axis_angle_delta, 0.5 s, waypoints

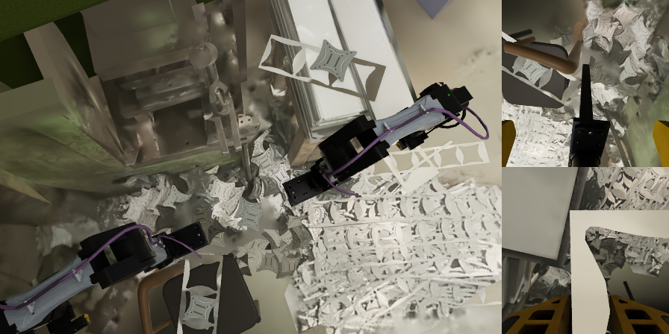R 11 -480 846, -2 -2 -100, -99 -10 2, 23. L -30 489 870, 0 -1 -100, 99 12 0, 93. Camera -72 17 1759, 19 -8 -98, -41 -91 0

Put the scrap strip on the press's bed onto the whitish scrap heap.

right position: -16.2 -10.9 -6.0; rotation: -0.19 0.17 -0.97 29.2; gripper: 0.9
left position: 0.0 0.0 0.0
